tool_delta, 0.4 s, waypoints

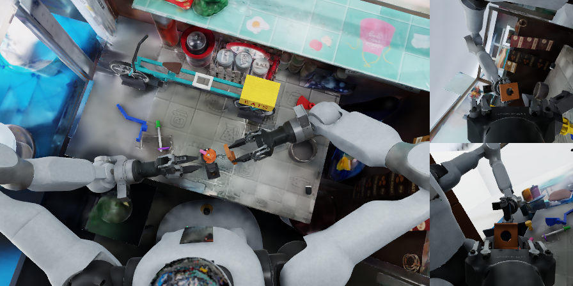R 56 993 143, -93 17 -33, -23 44 87, 47. L -51 986 114, 99 -10 12, 13 94 -30, 63. Camera 1182, 0 98 18, 100 0 0

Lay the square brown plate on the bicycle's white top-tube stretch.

R512487526510515494487 L503498507507508498512
